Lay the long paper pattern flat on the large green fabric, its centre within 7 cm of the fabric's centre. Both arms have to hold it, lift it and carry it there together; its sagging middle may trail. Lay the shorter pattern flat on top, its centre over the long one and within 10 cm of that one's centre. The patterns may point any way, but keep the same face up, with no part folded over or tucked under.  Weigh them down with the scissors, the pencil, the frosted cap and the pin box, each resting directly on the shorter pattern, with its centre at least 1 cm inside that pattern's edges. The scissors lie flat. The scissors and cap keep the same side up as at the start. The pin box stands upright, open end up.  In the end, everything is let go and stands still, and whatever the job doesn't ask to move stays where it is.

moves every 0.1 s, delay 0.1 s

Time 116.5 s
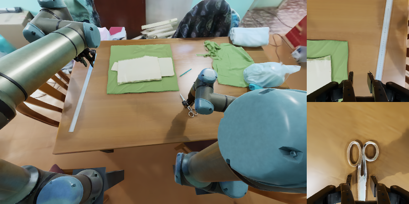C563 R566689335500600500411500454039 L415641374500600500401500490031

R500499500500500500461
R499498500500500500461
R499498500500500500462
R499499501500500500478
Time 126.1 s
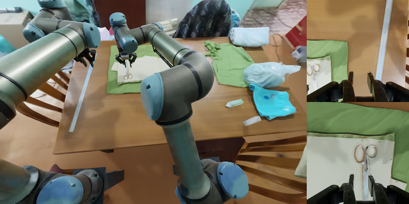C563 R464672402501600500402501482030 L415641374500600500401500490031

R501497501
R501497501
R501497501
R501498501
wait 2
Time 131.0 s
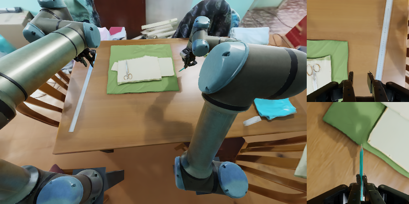C563 R562674407500600500434500575005 L415641374500600500401500490031

R373505526500455500495
R346507518499448500495
R395506508499465500495
R393507497499465500495
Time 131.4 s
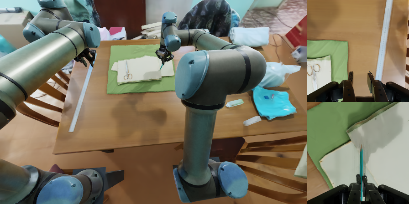C563 R513676414500600500404500527005 L415641374500600500401500490031

R389508487500464500495
R366508480500457500495
R413507481500472500495
R462504490500487500495
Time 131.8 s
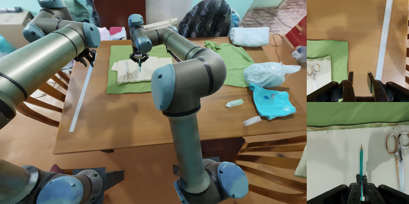C563 R476678408500600500401500485005 L415641374500600500401500490031

R491503497500497500495
R500502500
hold
hold
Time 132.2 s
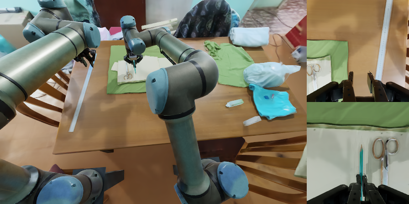C563 R474678407500600500402500483005 L415641374500600500401500490031

R501502499
hold
hold
hold
hold
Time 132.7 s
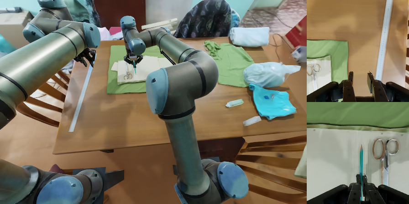C563 R474678407500600500402500483005 L415641374500600500401500490031

R500505501
R500510500
R500515500
R500516499
R500513500
R500509499
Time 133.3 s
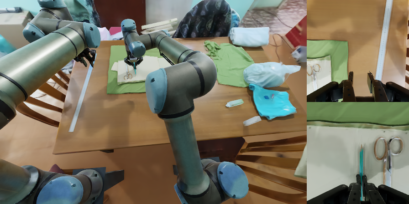C563 R474683407500600500402500483005 L415641374500600500401500490031

R500505500500500500514
R500503499500500500513
R502486499499500500513
R504470498
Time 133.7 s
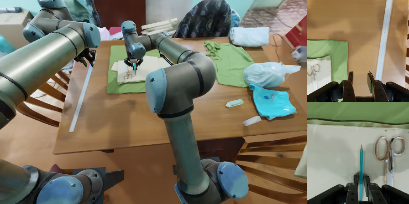C563 R474684407500600500402500483019 L415641374500600500401500490031

R509459497500500500535
R512461496501500500535
R510477497501500500535
R505489499500500500522
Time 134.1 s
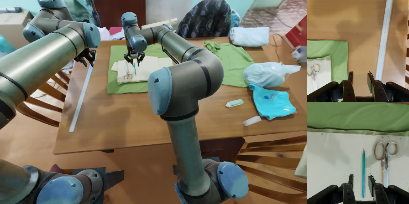C563 R477671406500600500402500483044 L415641374500600500401500490031

R501499500500500500510
hold
hold
hold
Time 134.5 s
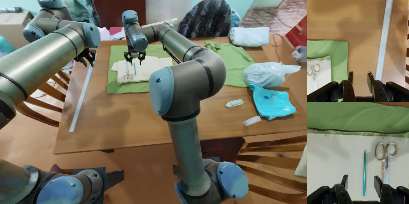C563 R477671406500600500402500483054 L415641374500600500401500490031

R508499502500501500500
R528498508500505500500
R560498515500511500500
R592497520500517500500
R620498518500522500500
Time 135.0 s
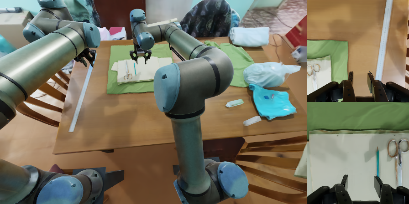C563 R495671410500600500400500494054 L415641374500600500401500490031

R641498510500527500500
R658499497500531500500
R604499494500521500500
R608500483500522500500
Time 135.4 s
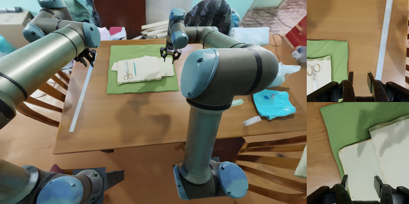C563 R547670412500600499404500528054 L415641374500600500401500490031

R622501468500526500500
R610501470500523500500
R602501459500523500500
R607504444500526500500
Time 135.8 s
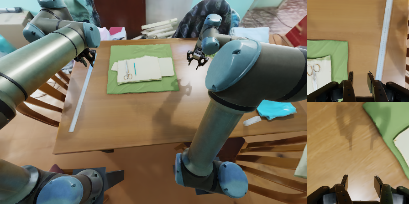C563 R580671403500600500414500551054 L415641374500600500401500490031

R595504448500524500500
R581504443501523500500
R580506431500525500500
R600508403500533500500
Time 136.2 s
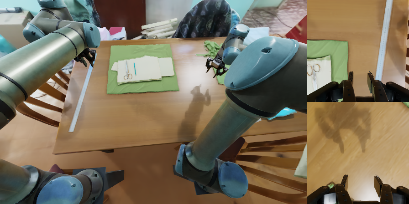C563 R618673379499600500437500577054 L415641374500600500401500490031

R577508409500529500500
R558508417500526499500
R541508430500521500500
R527506446500516500500
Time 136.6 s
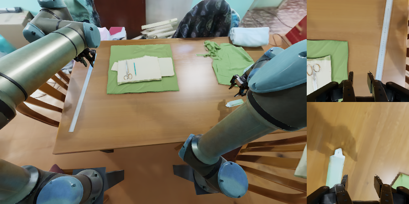C563 R642676349500600500466500594054 L415641374500600500401500490031

R515504467500510500500
R506502487500505500500
R502501497
hold
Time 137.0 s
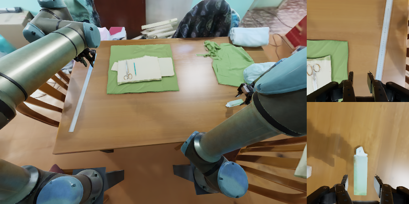C563 R646677341500600500475500597054 L415641374500600500401500490031

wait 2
R500505500
R501509500
R501513500
R500514500
R500514500
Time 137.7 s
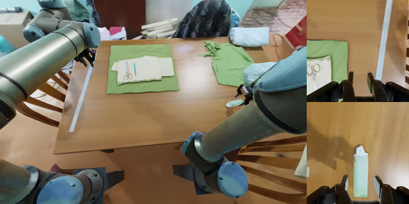C563 R646680341500600500475500597054 L415641374500600500401500490031

R500514500
R499511500
R499508499
R499504500500499500460
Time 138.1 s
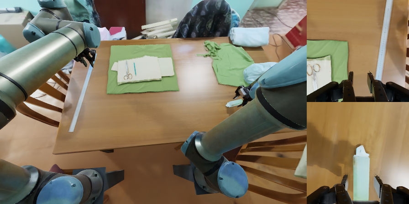C563 R646684341500600500475500597054 L415641374500600500401500490031

R500502500500499500460
R500501500500499500460
R500501500500500500463
R499501500500500500470
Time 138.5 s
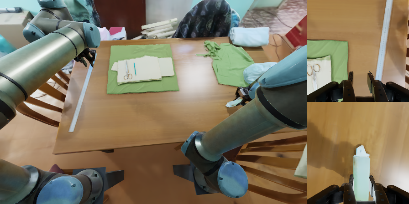C563 R646685341500600500474500596030 L415641374500600500401500490031

R499501500500500500470
R497485500500500500470
R495469501
R492459504
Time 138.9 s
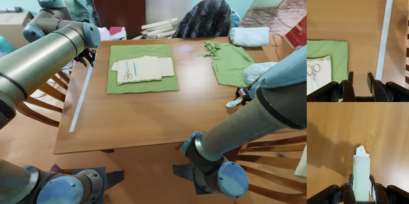C563 R646680341500600500474500597030 L415641374500600500401500490031

R489463506
R491479505
R496490503
hold
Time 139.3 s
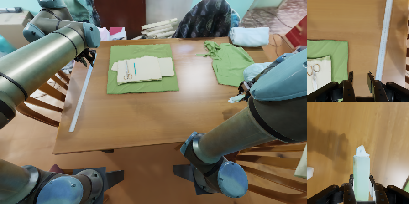C563 R643671342500600500474500597030 L415641374500600500401500490031

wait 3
R498499505500498500490
R492498519500494500490
R482496539500488500490
R469495560500481500490
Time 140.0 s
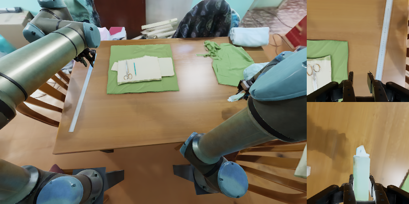C563 R640670348500600500468500595030 L415641374500600500401500490031

R453495576500475500490
R435495588500471500490
R414496596500467500490
R394498597499464500490
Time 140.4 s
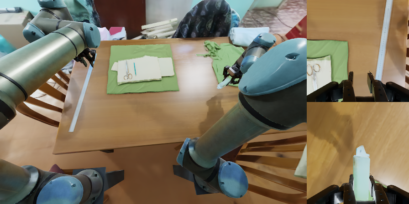C563 R619668379500600500438500578030 L415641374500600500401500490031

R373501592499462500490
R413502556500476500490
R403503548500476500490
R382505543500473500490
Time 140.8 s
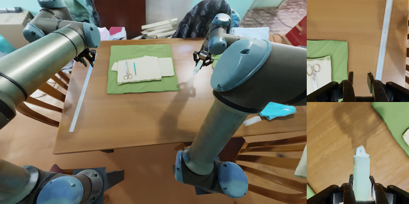C563 R584669403500600500414500551030 L415641374500600500401500490031

R394504538500475500490
R394507524500476500490
R383508517500475500490
R394507514500478500490
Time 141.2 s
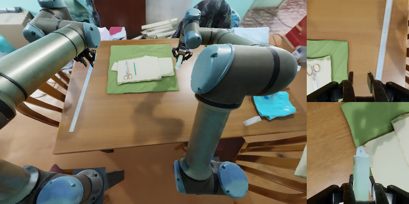C563 R538670415500600500402500518030 L415641374500600500401500490031

R404508503500481500490
R404509496500481500490
R379510491500476500490
R410509487499482500490
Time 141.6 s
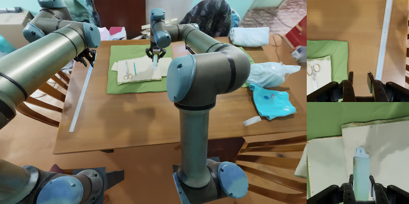C563 R500673415500600500400500492030 L415641374500600500401500490031

R445505490500489500490
R477503495500496500490
R495501498
hold
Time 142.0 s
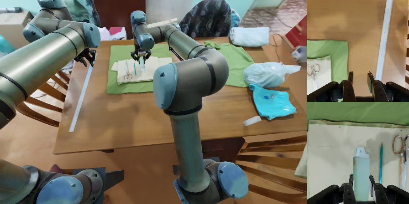C563 R486674412500600500402500483030 L415641374500600500401500490031

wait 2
R500506500
R500511500
R500515500
R500515500
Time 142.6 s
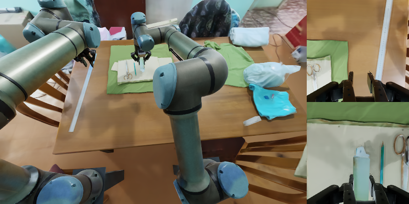C563 R486677412500600500401500483030 L415641374500600500401500490031

R500512500
R500509500
R500505499500500500516
R500503499500500500516
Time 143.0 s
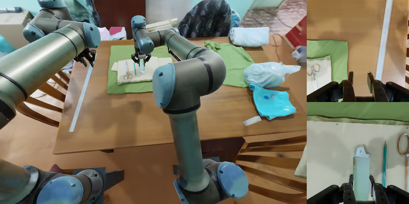C563 R486681412500600500401500483030 L415641374500600500401500490031

R502484499500500500516
R503466498500500500510
R507455496500500500511
R511458494500500500512
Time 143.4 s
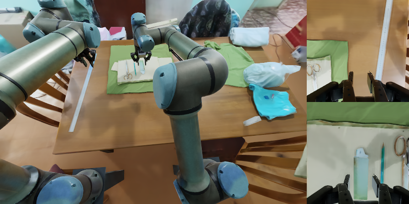C563 R487672411500600499402500483047 L415641374500600500401500490031

R510475496500500500511
R505488498
R502498501
R501499500
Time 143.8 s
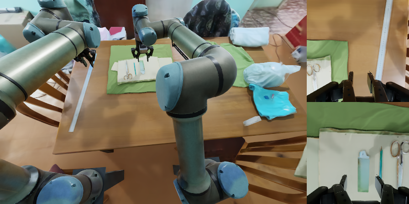C563 R490666410500600499402500483058 L415641374500600500401500490031

hold
hold
R501498501
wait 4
R506499501
R526496505
R555492509
R585488510
R610485507
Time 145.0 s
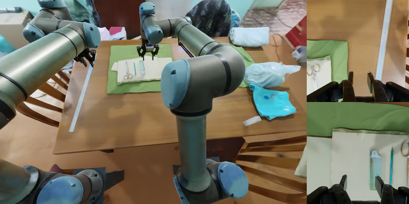C563 R506663413500600499402500483058 L415641374500600500401500490031

R632483499
R648482488
R657482471
R602489477
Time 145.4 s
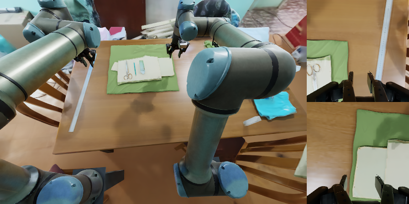C563 R558657410500600499402500483058 L415641374500600500401500490031

R602490464500501500500
R613491449
R601493452
R591495443
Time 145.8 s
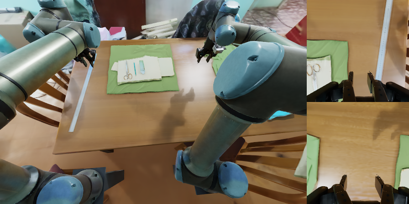C563 R598653394500600499401500484058 L415641374500600500401500490031

R594497426
R583497433
R569499430
R565502418500501500500
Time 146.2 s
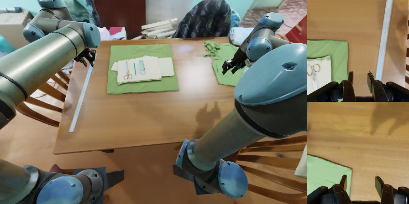C563 R624652374500600499401500483058 L415641374500600500401500490031

R580505385
R560508390
R542511398
R528511409
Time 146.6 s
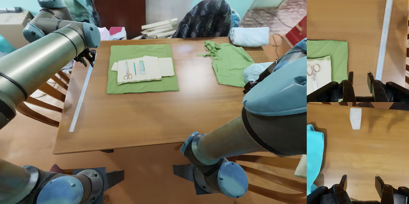C563 R649654333500600499401500485058 L415641374500600500401500490031

R517512423
R509511439
R504509456500501500500
R501506473
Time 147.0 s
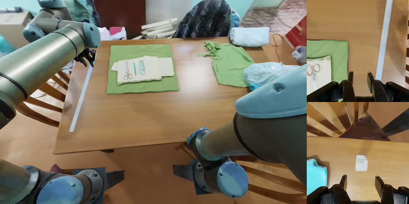C563 R654658309500600499401500485058 L415641374500600500401500490031

R500503488
R499502497
hold
hold
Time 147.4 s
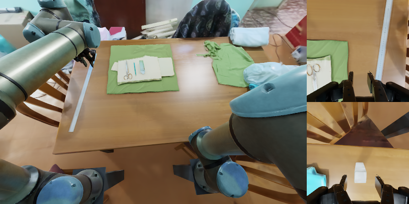C563 R654658306500600500401500485058 L415641374500600500401500490031

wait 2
R500507500
R501512500
R501516500
R501516500
R500516499
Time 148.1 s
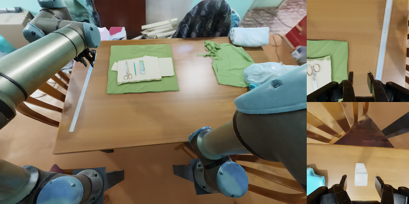C563 R654662306500600500401500485058 L415641374500600500401500490031

R500516499
R500516499
R500516500
R500513500
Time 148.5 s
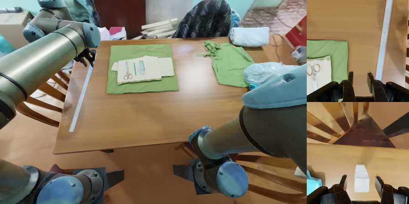C563 R654669306500600500401500485058 L415641374500600500401500490031

R500510500
R500505500500500500460
R500502500500500500460
R500500500500500500460
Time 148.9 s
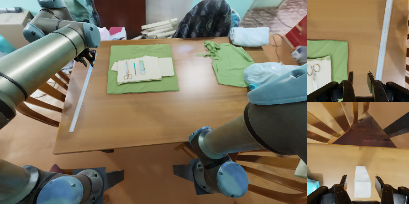C563 R654671306500600500401500485041 L415641374500600500401500490031

R500500500500500500460
R500500500500500500473
R500500500500500500474
R498485501500500500474
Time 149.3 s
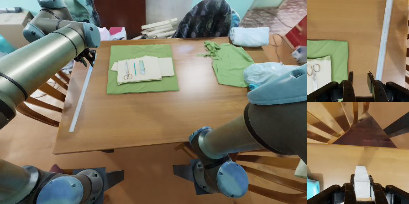C563 R654671306500600500401500485026 L415641374500600500401500490031

R496469502
R493460506
R490463508
R493478506
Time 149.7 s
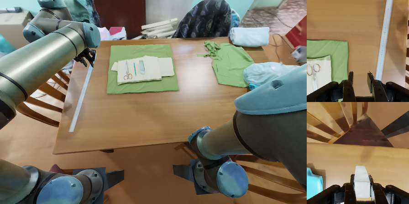C563 R652660307500600499401500485026 L415641374500600500401500490031

R497490503
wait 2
R500499504
R500497515
R498493531
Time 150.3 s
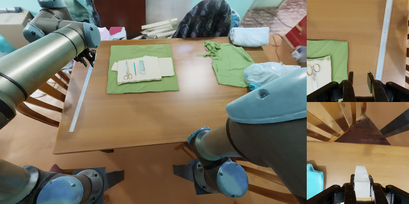C563 R651657310500600500401500485026 L415641374500600500401500490031

R494490549
R488488566
R479487581
R467488594
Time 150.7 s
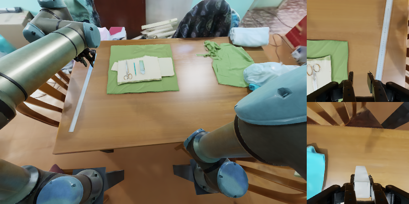C563 R647653331500600500401500485026 L415641374500600500401500490031

R451490604500499500490
R434493610
R414496612
R396500608
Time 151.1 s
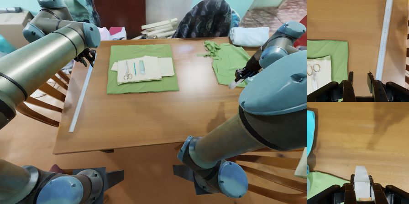C563 R625650370500600500401500485026 L415641374500600500401500490031

R378505601500499500490
R417505560
R409507551
R392509548
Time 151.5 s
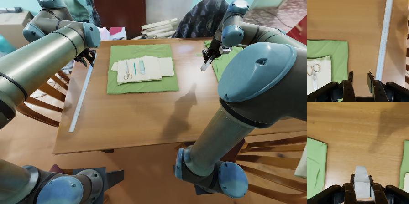C563 R591651396500600500401500484026 L415641374500600500401500490031

R402507543
R403510530
R394512523500499500490
R358516524
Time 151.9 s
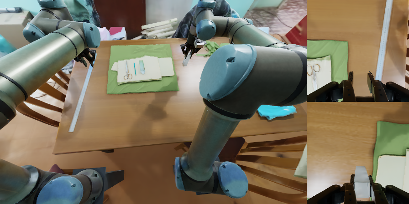C563 R549655411500600500401500484026 L415641374500600500401500490031

R374516510
R395515502
R421512498
R452508497
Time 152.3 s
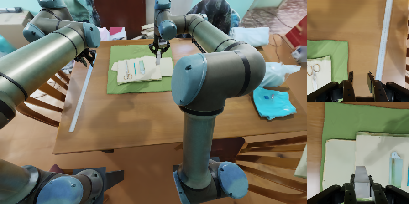C563 R509660413500600500401500483026 L415641374500600500401500490031

R479503498
R496501499
hold
hold
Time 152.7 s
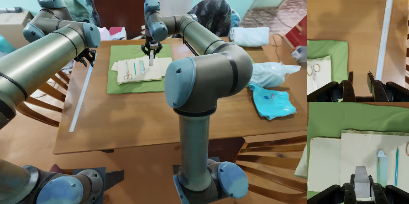C563 R504661412500600500401500483026 L415641374500600500401500490031

hold
R500505500
R500511500
R500515500
R500516500
R500512500
R500510500
